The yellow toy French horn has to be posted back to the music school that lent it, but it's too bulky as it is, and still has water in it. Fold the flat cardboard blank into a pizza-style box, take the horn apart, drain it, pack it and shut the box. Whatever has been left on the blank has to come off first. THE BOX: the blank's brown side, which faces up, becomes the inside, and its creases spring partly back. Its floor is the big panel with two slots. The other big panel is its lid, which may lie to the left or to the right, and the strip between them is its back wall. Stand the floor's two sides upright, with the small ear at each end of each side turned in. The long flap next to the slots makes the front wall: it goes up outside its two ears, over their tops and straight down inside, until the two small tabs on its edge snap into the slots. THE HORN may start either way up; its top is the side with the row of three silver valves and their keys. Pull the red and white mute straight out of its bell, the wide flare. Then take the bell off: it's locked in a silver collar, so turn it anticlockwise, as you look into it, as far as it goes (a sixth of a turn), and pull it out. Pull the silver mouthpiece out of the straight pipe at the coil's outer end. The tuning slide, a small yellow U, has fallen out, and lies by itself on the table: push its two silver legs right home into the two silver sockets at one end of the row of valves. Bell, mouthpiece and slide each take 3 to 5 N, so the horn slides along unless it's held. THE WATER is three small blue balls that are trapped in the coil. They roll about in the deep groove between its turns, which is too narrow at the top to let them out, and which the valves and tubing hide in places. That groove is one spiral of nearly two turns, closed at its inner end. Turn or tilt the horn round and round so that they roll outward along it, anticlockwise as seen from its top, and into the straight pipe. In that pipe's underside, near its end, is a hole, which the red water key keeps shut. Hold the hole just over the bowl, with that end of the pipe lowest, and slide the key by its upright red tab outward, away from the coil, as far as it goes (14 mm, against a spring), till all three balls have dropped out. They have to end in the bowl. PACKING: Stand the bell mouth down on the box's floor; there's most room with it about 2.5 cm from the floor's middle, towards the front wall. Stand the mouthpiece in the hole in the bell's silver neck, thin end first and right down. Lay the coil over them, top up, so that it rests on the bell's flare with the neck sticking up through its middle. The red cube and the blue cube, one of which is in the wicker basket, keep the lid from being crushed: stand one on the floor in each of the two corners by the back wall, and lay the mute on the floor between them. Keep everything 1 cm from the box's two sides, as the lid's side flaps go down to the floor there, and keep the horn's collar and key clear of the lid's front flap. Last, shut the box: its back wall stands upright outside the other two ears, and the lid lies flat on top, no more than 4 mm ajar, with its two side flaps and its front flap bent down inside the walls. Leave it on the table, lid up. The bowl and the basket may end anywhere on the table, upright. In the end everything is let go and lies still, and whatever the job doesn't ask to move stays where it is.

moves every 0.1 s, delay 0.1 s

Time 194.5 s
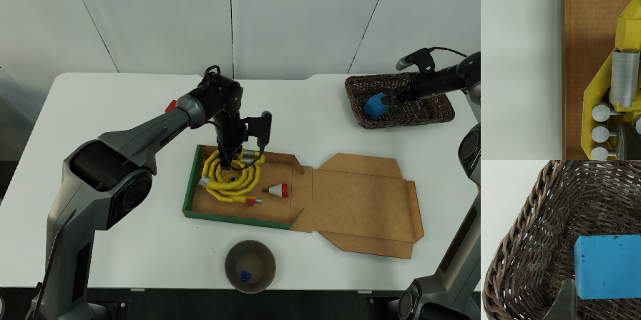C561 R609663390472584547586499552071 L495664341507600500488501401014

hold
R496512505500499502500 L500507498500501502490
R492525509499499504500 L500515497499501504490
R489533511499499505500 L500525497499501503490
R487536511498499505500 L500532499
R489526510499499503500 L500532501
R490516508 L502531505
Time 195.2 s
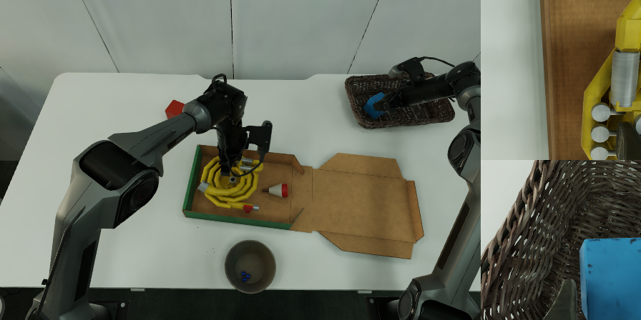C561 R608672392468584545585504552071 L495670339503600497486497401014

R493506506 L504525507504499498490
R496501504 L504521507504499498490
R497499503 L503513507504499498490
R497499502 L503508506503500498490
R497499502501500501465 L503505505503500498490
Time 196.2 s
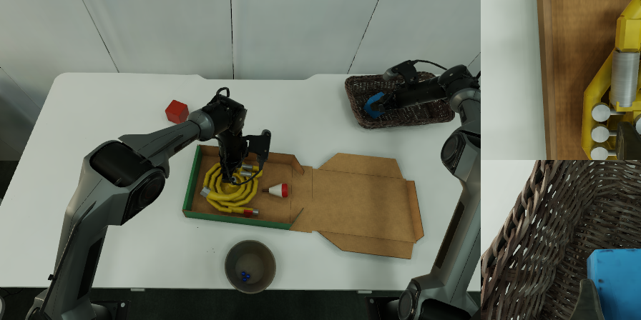C561 R606677394466583544585506553051 L495679339503600498486499401014

L500502501
L499502501
hold
hold
R501486500
R501475499501500499490
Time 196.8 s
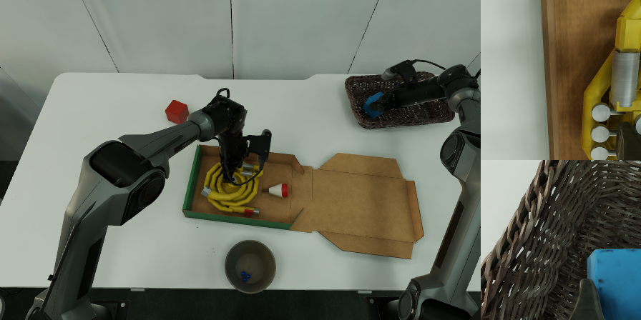C561 R605676394466583544585506553051 L495679340504600499486500401014

R501468498
R502471498
R502472498
R502474498
R502475498501500499490
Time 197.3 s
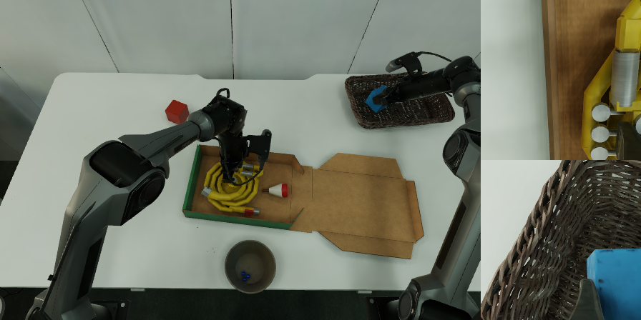C561 R605670395467583545585505552051 L495679340504600499486500401014

R502476498
R502478498
R502480498
R502480498
R502480498
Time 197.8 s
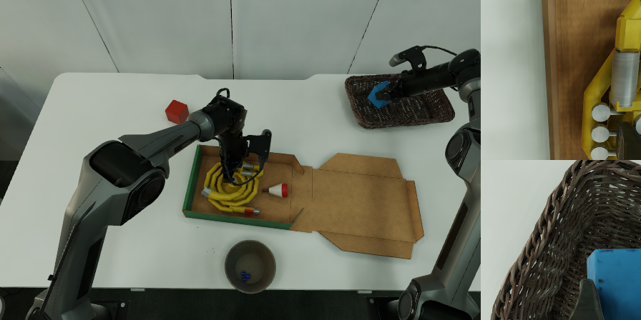C561 R605665395467583546585505552051 L495679340504600499486500401014

R502480498
R502484498
R502487498
R502489499
R503489499
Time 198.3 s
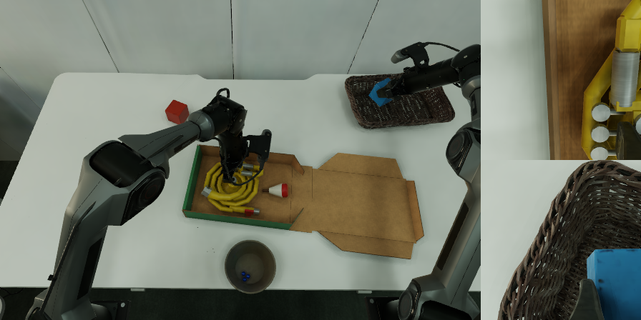C561 R604662394466583545585506552051 L495679340504600499486500401014

R503489499
R503490498
R502493498
R502495499
R501498499
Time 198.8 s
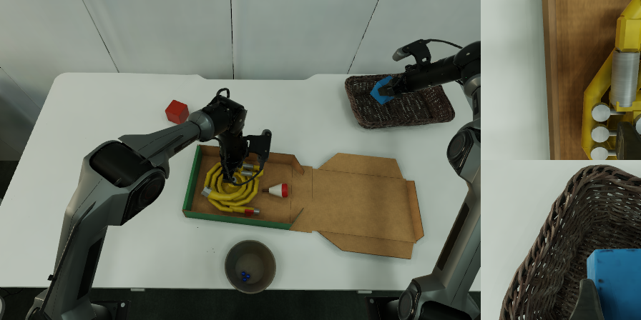C561 R605660394467583546585505553051 L495679340504600499486500401014

hold
hold
hold
hold
hold
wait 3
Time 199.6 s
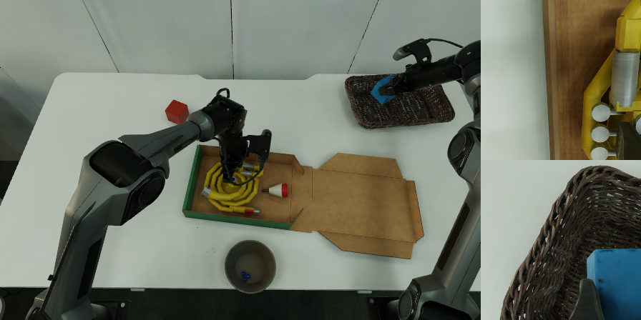C561 R605659394467583545585505553051 L495679340504600499486500401014

hold
R486497497496504500490 L500500500500500500514
R472495493491508499490 L500500500500500500512
R465494492489510499490 L500500500500500500510
R460493492490511498490 L500498500
R460494489490512498490 L501496500
R465495488491513497490 L500497500
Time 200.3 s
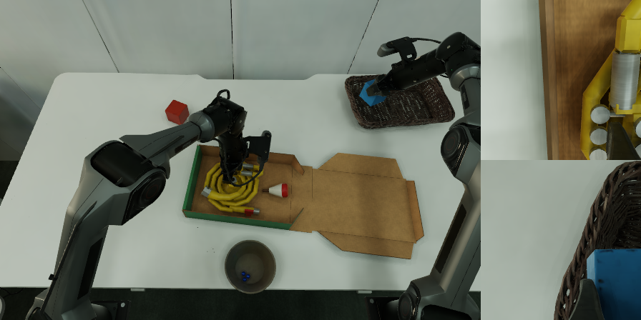C561 R593657390472589537590510543051 L495680340504600499486500401025

R466497488492514496490 L500497500
R465499487493514495490 L500497500
R465500487494514494490 L500497500
R464501486495513494490 L500487500
R465502484497513493490 L500476500
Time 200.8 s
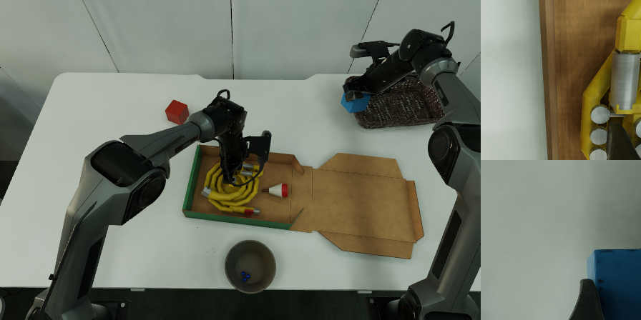C561 R578656382484594528596509526051 L495680340504600499486500401025

R465503483498513493490 L500467500502500499500
R477502490500510495490 L501472501
R477501489502509495490 L500472503502499498500
R475500486503509494490 L499471503
R470500481503511493490 L499467503502498498500
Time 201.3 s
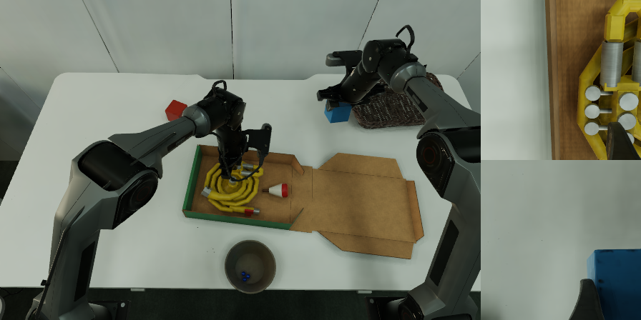C561 R565657374495597525599502511051 L495672339505600500486501401025

R475499488503508495490 L500473503502499498500
R475498487505508496490 L494483510502494497506
R475498484507507496490 L488491516502490497506
R472498479508509495490 L484494521502486496500
R476498486507506497490 L489494516502489496500
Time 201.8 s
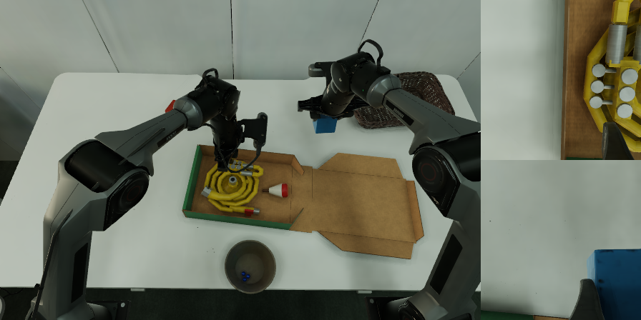C561 R554657365506596528600494499051 L492666342506600502493502400030

R476498485508505498490 L490495517502489496506
R475499482509505499490 L489495518502487495506
R471499477511506499490 L487496520502485494500
R477499485509504499490 L492496516502489495500
R477502485510503501490 L491497517502488495506
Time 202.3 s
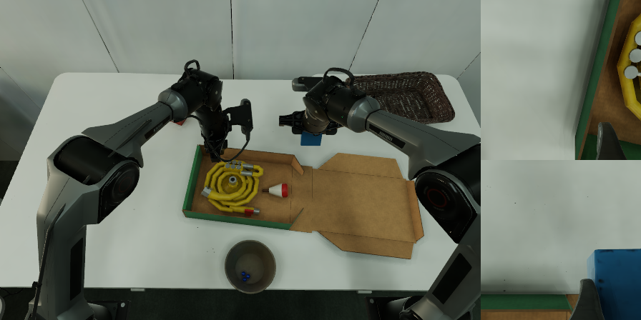C561 R544657355512592536599491490051 L485665349508600505510504401036

R475506483510502502490 L489497518502487495506
R471509477512502503490 L487498521502485494500
R476506484509501503490 L492498517501489495500
R477509484508499504490 L490498519502487495506
R477513482507498505490 L488499522502485495506
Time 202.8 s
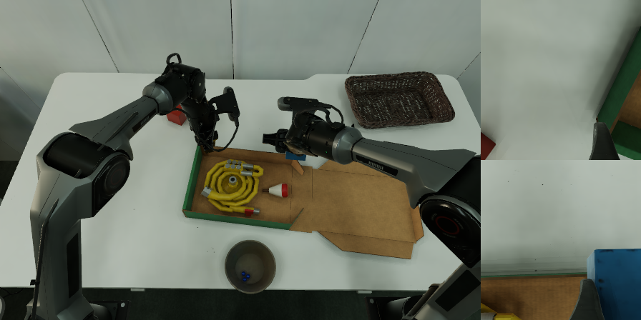C561 R535659346512588546599494485051 L478665355510599509527506404043

R477516479507498505490 L488500523502485495500
R481526486505498504490 L483501528502482494506
R488534495504498503490 L479501532503479493506
R493528500 L486500524502484494500
R496533500 L485500526502483494506
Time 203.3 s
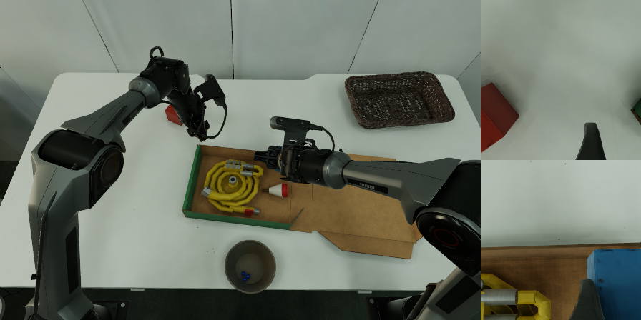C561 R529666340507585553599501485051 L470665364512598513548506413052

R496536501 L482500529503481494506
R497535500 L478500533503477493509
R498530499 L474500536503475492506
R499519500 L483500526503483494500
R500512500 L486500524503485495506
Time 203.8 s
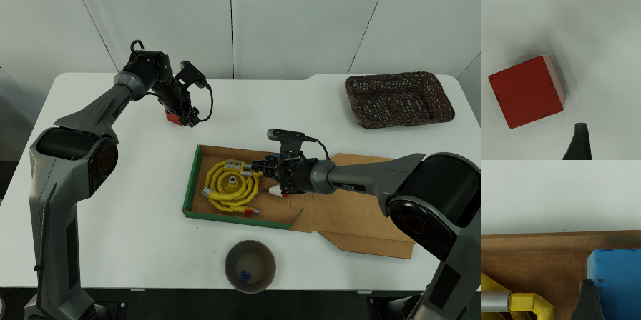C561 R528676340506584554599502486051 L461666374513597519569505428063

R500509499 L487500523502486495506
R500508499 L488499524502485495500
R501508499 L491499516502489496500
R501507499 L492500512501491496506
R500504499 L494500511501493497506
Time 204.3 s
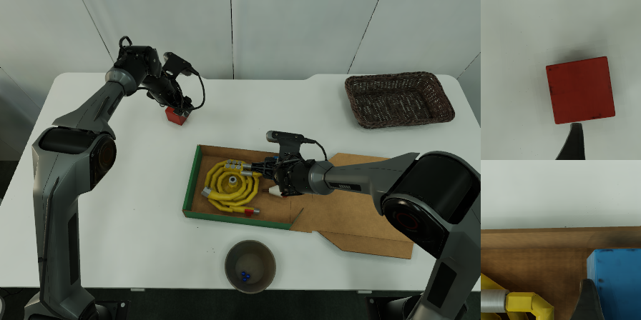C561 R528678340506584553599502487051 L454666382512596525582504443069

L495500513501493497500
L495500511501493497500
L495500509501494497500
L495500508501494497500
L496500509501494497500
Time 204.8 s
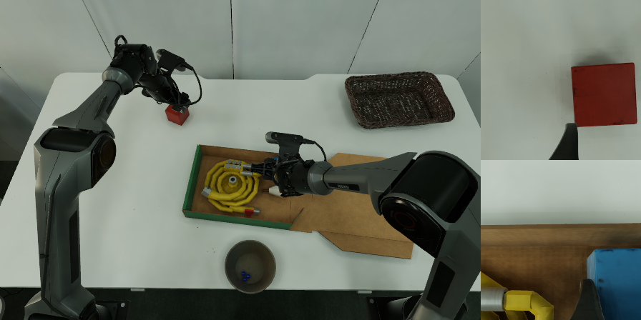C561 R528679340506585553599501487051 L451666386512596527587503451074

L496499510501494497500
L499499508501496498500
L500499504
L502500502
L502500502
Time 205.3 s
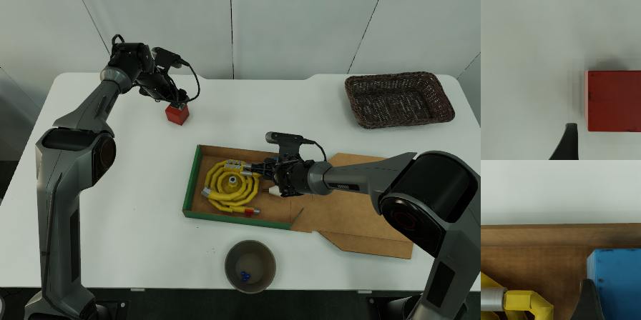C561 R528679340506585553599501487051 L449666388512595528590502456074

L502500502
L502500502
L502500501
hold
hold
